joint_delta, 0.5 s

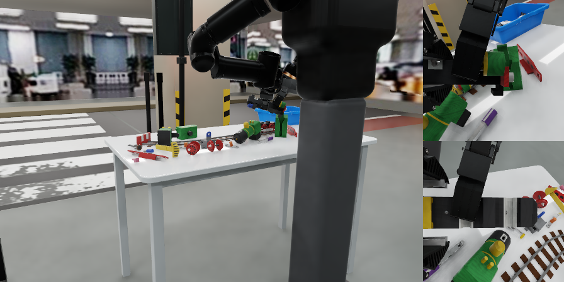R joints 76 -144 -35 -92 -99 13 42, 390 -83 160, -22 70 -68, 79 -28 -54, 73. L joints -54 35 -105 -127 -54 57 -39, 399 -63 175, 63 -48 -61, -36 51 -78, 29. Camera -729 828 344, 86 -46 -23, -47 -88 0

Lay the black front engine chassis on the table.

R499501500498501500499458 L498501501499503498497513
